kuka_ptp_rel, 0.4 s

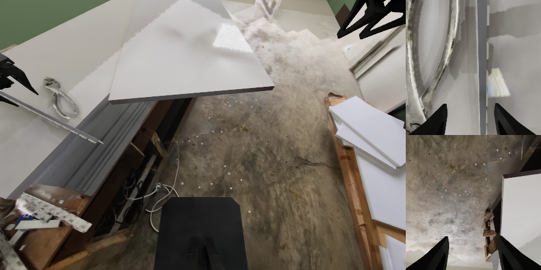R joints -126 58 115 -111 70 49 -70, 555 -310 393, 34 0 -94, 0 100 0, 49. L joints 96 -73 -99 92 -67 -80 69, 490 510 243, 0 -1 -100, -88 47 0, 47. Torso joints 12. Base. Camera 222 27 513, 50 -3 -87, 0 -100 3

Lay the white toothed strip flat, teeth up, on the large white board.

L: PTP_REL {A1 1.78, A2 -0.30, A3 -1.91, A4 -0.23, A5 0.16, A6 0.15, A7 -0.04}
L: GRIP(48.1)
